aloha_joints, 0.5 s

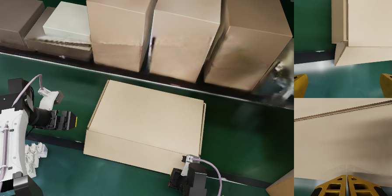R joints 6 72 29 -5 -9 14, 317 -148 71, 65 24 -72, 3 -96 -29, 0. L joints 28 99 97 -76 33 21, 354 294 219, 40 -40 -82, -3 -91 42, 83. Camera 1 -2 950, 59 3 -81, 18 -98 9
[0.483, 1.728, 1.686, -1.327, 0.577, 0.366, 0.88, 0.105, 1.261, 0.513, -0.079, -0.160, 0.245, 0.00]

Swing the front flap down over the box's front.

[0.485, 1.736, 1.711, -1.339, 0.579, 0.367, 0.90, -0.038, 1.287, 0.541, -0.099, -0.351, 0.214, 0.00]
